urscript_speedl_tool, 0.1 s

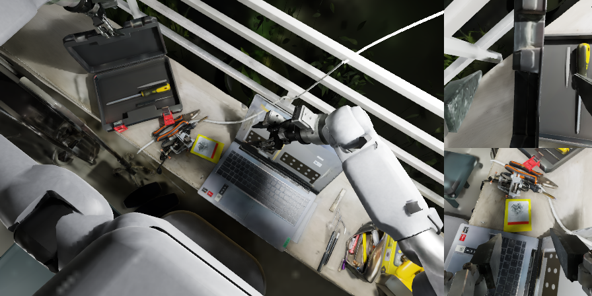R 91 871 289, -64 75 18, 28 0 96, 52. L -320 812 644, 33 89 33, 29 23 -93, 88. Camera 1122, 0 96 27, 100 0 0

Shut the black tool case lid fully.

speedl(in_tool([0.000, 0.000, 0.000, 0.00, 0.00, 0.00]), a=5) # right
rq_move(101) # right
speedl(in_tool([-0.001, 0.001, 0.006, 0.00, 0.00, 0.00]), a=5) # left
rq_move(0) # left
